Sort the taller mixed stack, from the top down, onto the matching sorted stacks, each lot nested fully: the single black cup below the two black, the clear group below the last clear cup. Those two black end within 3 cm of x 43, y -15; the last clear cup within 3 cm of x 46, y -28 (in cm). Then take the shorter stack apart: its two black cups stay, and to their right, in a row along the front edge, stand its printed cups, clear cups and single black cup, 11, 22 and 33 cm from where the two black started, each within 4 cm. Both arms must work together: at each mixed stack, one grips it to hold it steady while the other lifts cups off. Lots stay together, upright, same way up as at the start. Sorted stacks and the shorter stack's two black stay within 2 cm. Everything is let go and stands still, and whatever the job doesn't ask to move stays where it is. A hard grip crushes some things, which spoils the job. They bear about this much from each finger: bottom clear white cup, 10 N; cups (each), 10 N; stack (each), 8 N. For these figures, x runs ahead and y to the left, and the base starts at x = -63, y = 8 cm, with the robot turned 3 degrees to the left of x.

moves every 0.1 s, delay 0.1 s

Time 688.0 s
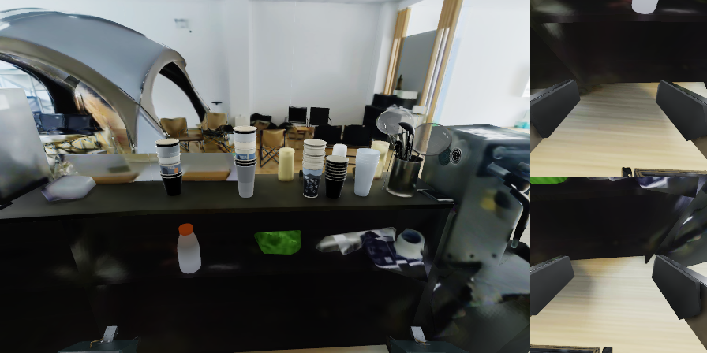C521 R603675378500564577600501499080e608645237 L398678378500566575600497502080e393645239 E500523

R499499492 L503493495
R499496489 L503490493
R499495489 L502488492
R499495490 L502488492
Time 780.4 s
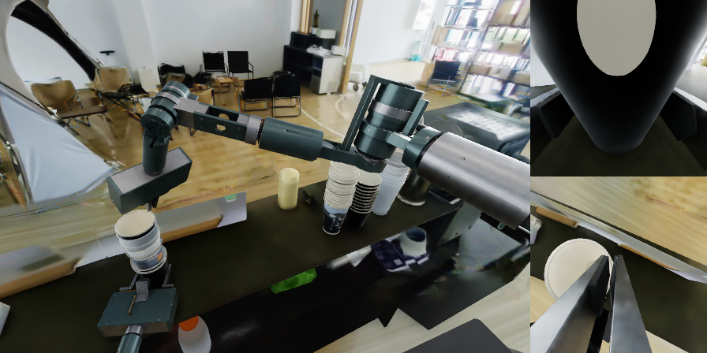C535 R433603369462586533565500576005e545551344 L426656362492507599600500508070e394649213 E480535

R500493500
hold
hold
hold
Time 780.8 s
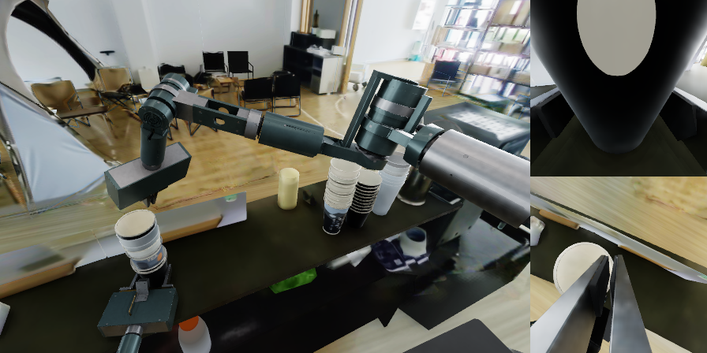C535 R433601369462586533565500576005e545550344 L426656362492507599600500508070e394649213 E480535

R500500500500500500517
R499500500500500500517
R500500500500500500505
hold
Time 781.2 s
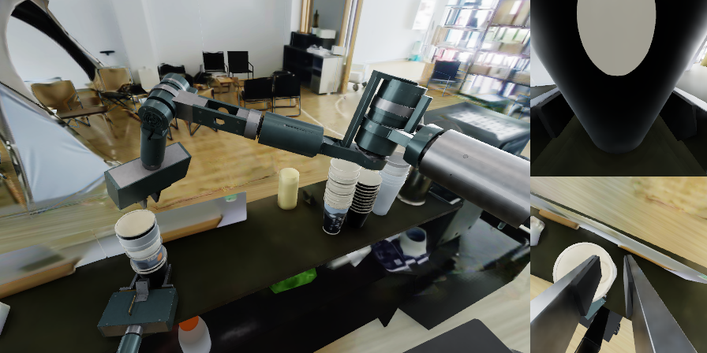C535 R433601369462586533565500576022e545550344 L426656362492507599600500508070e394649213 E480535

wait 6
R499509499e501505501
R499527498e501514503
R500530496e502515503
R501515498e501507502
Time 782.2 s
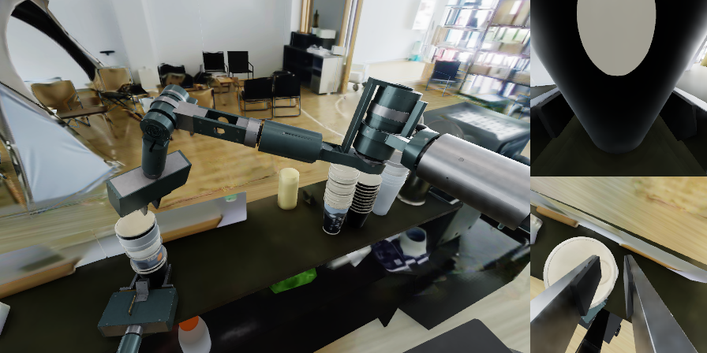C535 R432607367462586533565500576022e545553344 L426656362492507599600500508070e394649213 E480535

R500503499
hold
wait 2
R500498503
R501496505
